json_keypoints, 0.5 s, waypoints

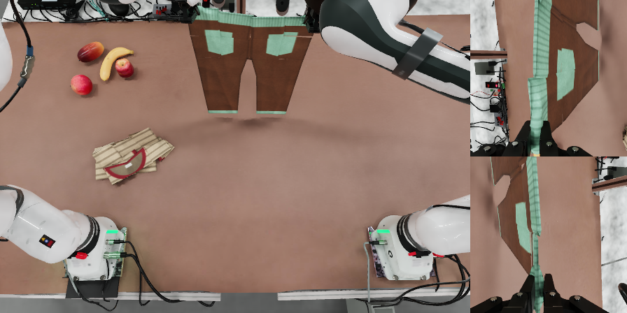R 456 -148 524, 42 -3 -91, 91 -6 42, 12. L 466 123 547, 42 -3 -91, -90 6 -42, 12. Camera -94 19 1036, 36 2 -93, 0 -100 -2
{"right": {"points": [406.2, -144.7, 632.9, 441.8, -147.4, 517.2, 470.9, -149.4, 530.7]}, "left": {"points": [415.5, 126.9, 655.6, 451.7, 123.8, 540.1, 480.5, 121.8, 553.6]}}

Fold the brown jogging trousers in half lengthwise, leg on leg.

{"right": {"points": [405.6, -145.8, 630.8, 446.6, -148.9, 517.6, 464.8, -150.1, 526.0]}, "left": {"points": [415.7, 126.8, 655.6, 456.9, 123.4, 542.5, 475.3, 122.2, 551.1]}}
